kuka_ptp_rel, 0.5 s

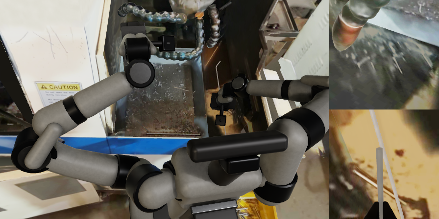R joints -65 53 -91 -101 -47 -12 -64, 367 -232 -11, 8 -31 -95, 35 90 -27, 3. L joints 50 126 126 -133 23 65 -91, 394 156 372, 54 1 -84, -84 1 -54, 89. Camera -136 182 965, 47 -13 -87, -14 -99 7

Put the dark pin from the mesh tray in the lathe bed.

R: PTP_REL {A1 5.88, A2 -5.54, A3 3.73, A4 7.46, A5 -4.40, A6 -4.38, A7 -0.16}
R: GRIP(0.0)
